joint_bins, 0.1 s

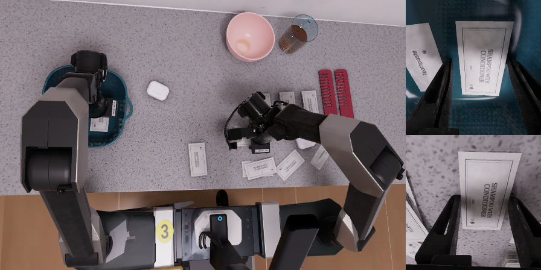R joints 41 123 -72 32 -4 -52, 263 -105 12, 0 -1 -100, 100 6 0, 46. L joints -1 116 -66 30 1 3, 331 324 21, 3 0 -100, -6 -100 0, 58. Camera 152 197 857, 14 -18 -97, -2 -98 18

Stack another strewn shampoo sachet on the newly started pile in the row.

129 128 129 128 128 128 99 128 128 128 128 128 128 101
